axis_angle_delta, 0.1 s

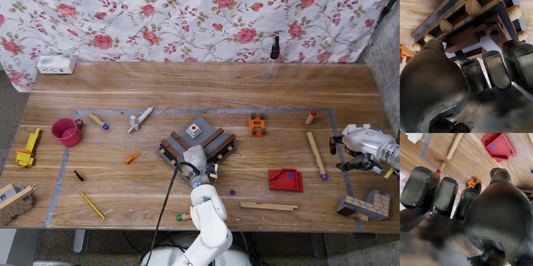R 467 -382 271, -3 26 -97, -99 -11 0, 28, tips 1 -152 239, 2 -189 239, 9 -150 145, 31 -152 139, 49 -153 126. L 553 -32 74, 38 -33 -86, 69 72 3, 13, tips -29 160 222, -30 184 221, -17 159 128, 3 163 122, 21 171 111. Camera 109 -12 1041, 49 1 -87, 2 -100 0

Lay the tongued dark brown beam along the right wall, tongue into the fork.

right gripper: 3.0; thumb: 0.0 0.0 0.0; index: 0.0 0.0 0.0; middle: 0.0 0.0 0.0
left position: -0.5 0.5 -0.1; rotation: 0.50 0.84 0.23 0.2; gripper: 0.0; thumb: 0.0 0.0 0.0; index: 0.0 0.0 0.0
